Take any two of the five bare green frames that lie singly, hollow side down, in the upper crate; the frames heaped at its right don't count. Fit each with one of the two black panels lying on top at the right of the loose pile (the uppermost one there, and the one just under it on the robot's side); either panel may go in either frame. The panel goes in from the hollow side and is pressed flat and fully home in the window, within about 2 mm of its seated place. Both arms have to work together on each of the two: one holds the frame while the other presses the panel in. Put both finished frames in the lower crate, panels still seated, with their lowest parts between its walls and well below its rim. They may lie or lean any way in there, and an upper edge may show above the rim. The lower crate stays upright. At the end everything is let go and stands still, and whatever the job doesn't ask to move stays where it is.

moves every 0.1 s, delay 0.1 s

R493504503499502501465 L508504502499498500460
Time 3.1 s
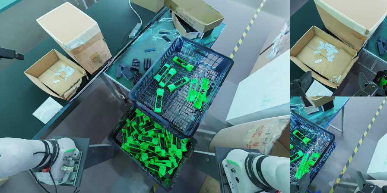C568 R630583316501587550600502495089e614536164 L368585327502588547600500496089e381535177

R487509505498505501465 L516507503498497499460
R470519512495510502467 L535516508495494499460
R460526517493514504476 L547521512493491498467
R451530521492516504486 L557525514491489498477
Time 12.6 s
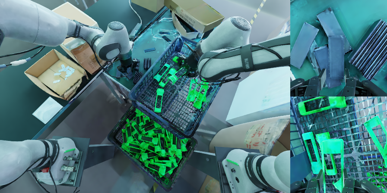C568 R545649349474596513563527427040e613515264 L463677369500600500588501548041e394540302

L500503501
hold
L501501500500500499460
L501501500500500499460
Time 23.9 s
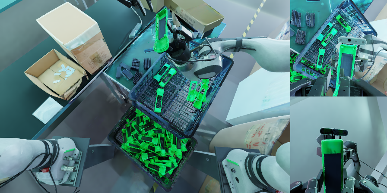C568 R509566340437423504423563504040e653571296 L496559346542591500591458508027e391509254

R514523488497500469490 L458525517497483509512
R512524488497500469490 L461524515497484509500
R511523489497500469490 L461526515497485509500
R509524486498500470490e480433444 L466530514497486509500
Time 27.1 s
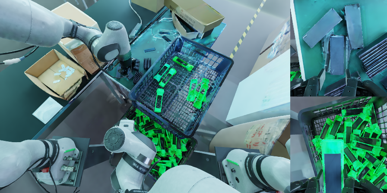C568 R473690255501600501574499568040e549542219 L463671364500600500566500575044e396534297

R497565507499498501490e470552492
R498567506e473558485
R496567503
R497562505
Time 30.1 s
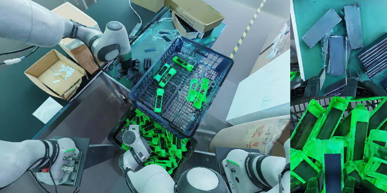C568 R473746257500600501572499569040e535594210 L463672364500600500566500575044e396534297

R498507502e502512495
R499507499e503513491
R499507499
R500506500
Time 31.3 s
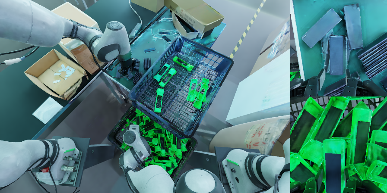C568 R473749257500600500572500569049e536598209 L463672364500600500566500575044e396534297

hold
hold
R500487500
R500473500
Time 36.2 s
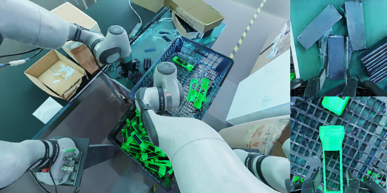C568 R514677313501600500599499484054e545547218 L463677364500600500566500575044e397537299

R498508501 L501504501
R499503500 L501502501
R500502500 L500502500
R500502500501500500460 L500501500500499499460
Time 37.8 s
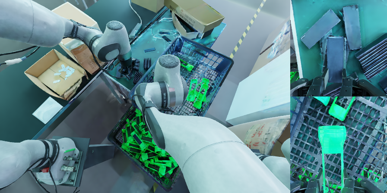C568 R512664315496600501599504484040e551539217 L464669365500600500566500575030e396533296

R500455509503498524490 L500454492499507495490
R497455509503498528490e549456515 L499450490500509495490
R495456509503498529490e554460521 L501447487499510495490
R496456511504497529490 L502447487499511494490
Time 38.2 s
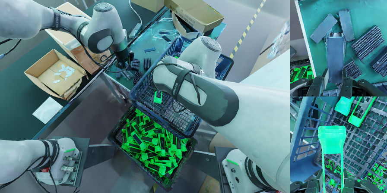C568 R511641320457590504589543488040e572520223 L464648362508600500575494566030e391522284

R495456510504498529490 L502448488499511493490
R496457509503498529490 L500449489499510494490
R496458510503498529490 L501449487499510494490
R496458510503498529490 L502447487499510494490
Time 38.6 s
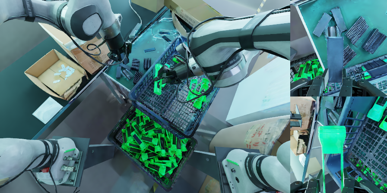C568 R509625324426568506567574492040e592510233 L465629359516599498582488555030e388515273

R497459509504498529490 L501448488499511494490
R498461509503499529490 L501448488499511494490
R499463509503499529490 L502448488499510494490
R500464510503499529490 L501448488499510494490
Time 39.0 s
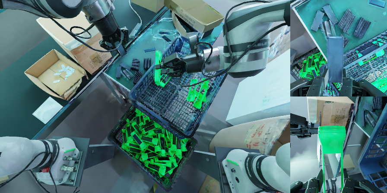C568 R507607328405531506530595497040e601509240 L466608354524597495588481542030e388510260

R500465510502499529490 L502448488499511494490
R499466510502499529490 L501449489499511494490
R500467511502500529490 L501449489499510494490
R501469510502500529490e538530552 L502449488499510494490
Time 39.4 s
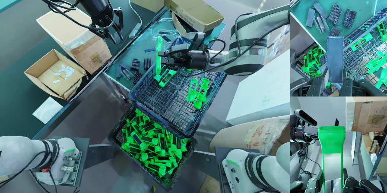C568 R507591333401487506487599501040e619514260 L467586351531594490592472529030e388508252

R500469508502499528490e529535550 L506451487499511494490
R499470508502499528490 L509455487499510495490
R501468510502499529490 L515460487499509495490
R502471510502499529490 L520462487499509495490
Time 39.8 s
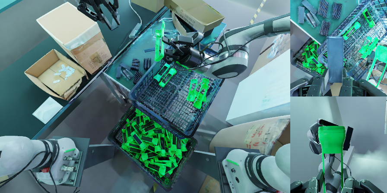C568 R508577337415447505447585503040e631529280 L470567346538591485592465515030e388508251

R500473508502499526490 L526467488499509495490
R499474508502499524490 L530470488499508496490
R500479506502499520490 L536474486499508496490
R500485505501499516490 L538475486499507497490
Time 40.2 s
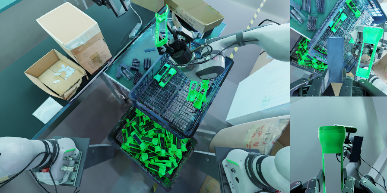C568 R509565341441419504419559504040e633547295 L481554341542588480590458504030e389509255

R500491502501499510490e490515510 L536481488500506498490
R500493501501499506490e492507505 L534485490500506498490
R499497500 L528496492500504498490
L524504494500503499490
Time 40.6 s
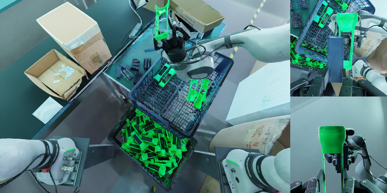C568 R509561342453412503412547505040e630554300 L496547337544586475588453497030e391511263

L517513496
L514517497
L508516500
L507513499
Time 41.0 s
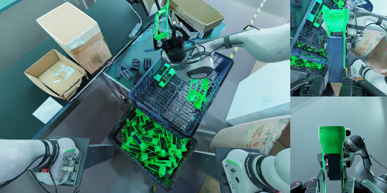C568 R508561342453412503412547504040e630555300 L503552336545586474588453495030e392513266

L505507498
L503504498
hold
hold
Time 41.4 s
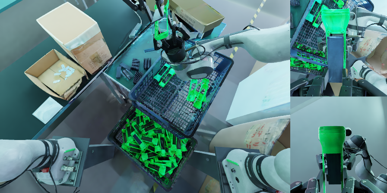C568 R508561342453412503412547504040e630555300 L505556336545586475588453495030e392513267

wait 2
L502503500501499500490
L503506500502499500490
L504509500
L504507499
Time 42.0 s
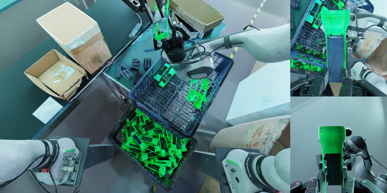C568 R509561342453412503412547504040e630555300 L506557336545586476588453495030e393513266

L503505500
L502503500
L501502500
hold
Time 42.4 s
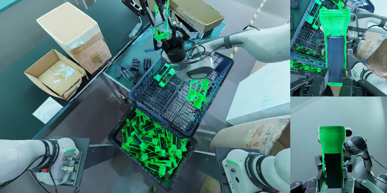C568 R509561342453412503412547504040e630555300 L507559336545586477588453495030e393513266

hold
hold
L501500499500500500514
L500500499500500500511
L500500499500500500511
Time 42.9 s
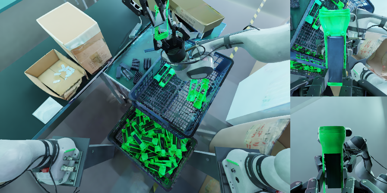C568 R509561342453412503412547504040e630555300 L507559336545586477588453495033e393513266

hold
L498497501501499500460
L497495502501499500460
L498497506505497499463
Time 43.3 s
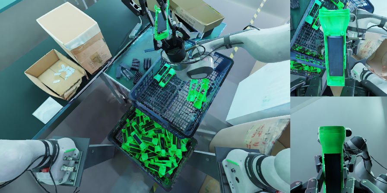C568 R509561342453412503412547504040e630555300 L507558336545587477588453495033e393512265

L500500509508496499473
L501503510510495500483
L501503509509495500493
L502502510508495499500
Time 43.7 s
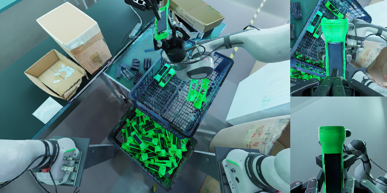C568 R509561342453412503412547504040e630555300 L507558340546588490588453495000e392511260

L501503508506496500500
L502506504503498500500
L504509501
L505511500
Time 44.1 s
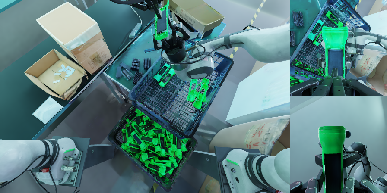C568 R509561342453412503412547504040e630555300 L508560342547588498588453495000e392510257

L506509500
L505507500
L504507500
L505509500
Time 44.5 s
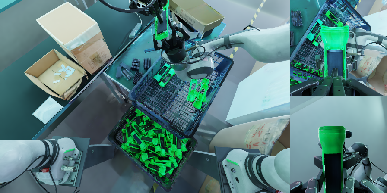C568 R509561342453412503412547504040e630555300 L509563342547588498588453495000e393510258

L506510499
L506509499
R499498499 L505509499
R499497498 L505508498
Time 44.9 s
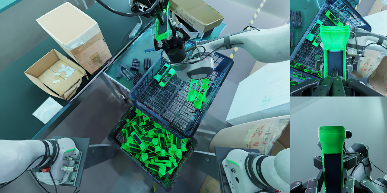C568 R509562342453412503412547504040e630555300 L510564343547588498588453495000e393510259

R499497498 L504507498
R498496498 L504506498
R498496498 L504506498
R498496498 L504506498
R498496498 L503506498
R498496498 L503506498
R498496498 L504506498
R498496498 L497494499
R498496498 L491482499
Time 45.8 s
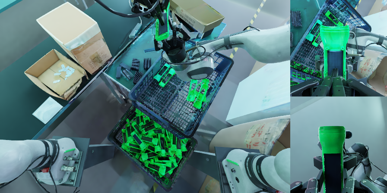C568 R509562342453412503412547504040e630555300 L510564343547588498588453495000e393510258

R499501497500500496490 L476474499500500502540
R503510499499501490490 L465473499500500504540
R511517495498500481490 L455489498500500508540
R512520491498500474490 L451504498500500510540
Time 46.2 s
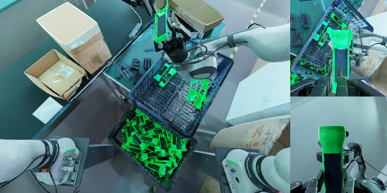C568 R509564341441419503419559504040e632546293 L497555342542591499591458495022e391509252

R513523489498500469490 L451512499500500511540
R512523488497500469490 L454509498501500510540
R511524488497501469490 L464506498500500508540
R512524488497501469490 L470505499500500506539
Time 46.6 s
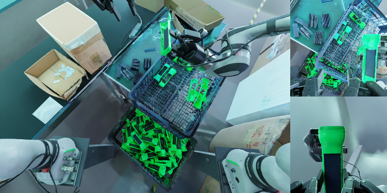C568 R513574337414449504449586503040e631525275 L481559342530595499595470495055e390508246

R511525485498500470490 L481504500500500504530
R510524483498500470490 L487502499500500503521
R509524477498500472490e405489417 L495501498500501502511
R509525472499500471490e407507412 L497500499
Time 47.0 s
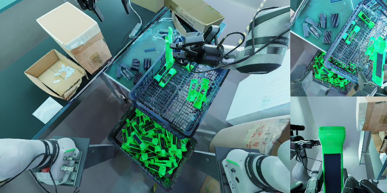C568 R516584330401490504490599501040e607510244 L474560342525597499597475495088e389508244

R507523466500499471490e425520413
R506522464500499473490
R505522459500499475490
R505521457500499476490
